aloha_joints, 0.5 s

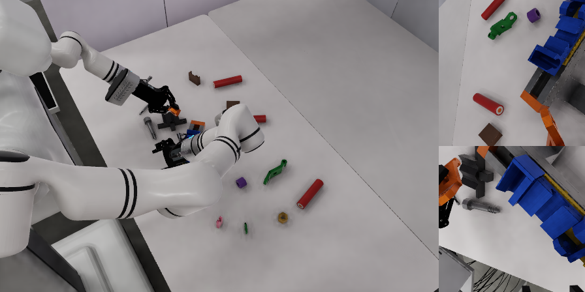R joints 59 107 -117 -37 -84 -84 -164, 256 3 103, -40 55 -73, -11 -82 -56, 46. L joints 0 -95 123 98 146 29 -113, 374 161 81, 62 -39 -68, -74 1 -68, 9. Camera 115 -540 935, 29 50 -82, 86 -51 0
[-0.007, -1.660, 2.155, 1.710, 2.550, 0.499, -1.967, 0.15, 1.035, 1.875, -2.045, -0.644, -1.465, -1.460, -2.854, 0.73]

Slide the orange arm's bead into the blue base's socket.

[0.100, -1.725, 2.171, 1.689, 2.383, 0.320, -2.045, 0.00, 1.041, 1.879, -2.042, -0.639, -1.463, -1.463, -2.856, 0.71]
